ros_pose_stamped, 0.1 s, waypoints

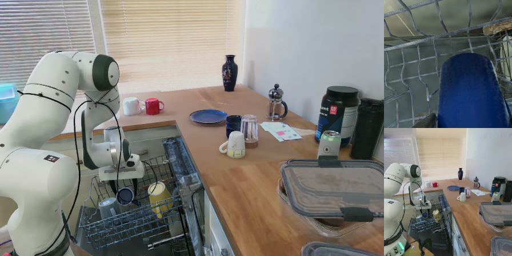R 474 222 -256, 2 -4 -100, 53 -84 5, 83. Camera -222 -585 494, 79 49 -38, 52 -86 -3
pose: {position: {x: 0.4739, y: 0.2224, z: -0.2564}, orientation: {x: 0.960, y: 0.278, z: 0.003, w: 0.024}}
gripper: {position: 0.0828}

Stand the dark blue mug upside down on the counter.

pose: {position: {x: 0.4757, y: 0.2225, z: -0.2582}, orientation: {x: 0.960, y: 0.277, z: 0.004, w: 0.023}}
